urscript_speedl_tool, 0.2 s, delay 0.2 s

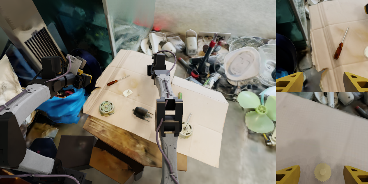R 107 783 654, 0 68 73, 100 -1 1, 51. L -257 638 499, 44 59 68, 84 1 -55, 47. Camera 811, 0 85 53, 100 0 0

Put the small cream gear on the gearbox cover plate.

speedl(in_tool([0.000, 0.000, 0.000, 0.00, 0.00, 0.00]), a=5) # right
rq_move(152) # right
speedl(in_tool([0.001, 0.002, 0.000, -0.01, 0.00, 0.01]), a=5) # left
rq_move(127) # left
